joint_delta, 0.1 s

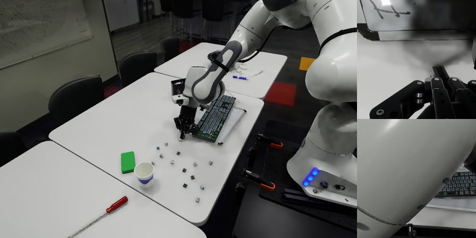R joints -57 58 34 -119 -33 159 -87, 518 -80 17, 4 34 -94, -99 12 0, 6. Camera 154 567 689, 41 -68 -60, -87 -50 -2

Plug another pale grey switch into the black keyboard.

R500500500500500500500494
